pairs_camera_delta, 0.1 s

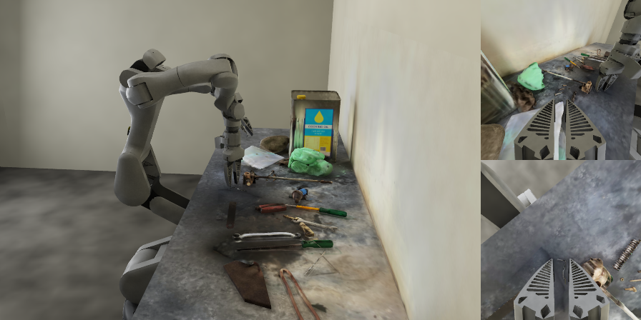R -35 100 2006, 0 94 34, 67 -25 69, 37. L 41 -133 2229, 49 77 -41, -80 20 -57, 26. Camera 811, 0 -94 -34

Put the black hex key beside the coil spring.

R: position x=+1 y=+6 z=+3 rotation rx=+0.2 ry=+0.0 rz=+0.0 grip=+2 | L: position x=+0 y=+0 z=+0 grip=+1
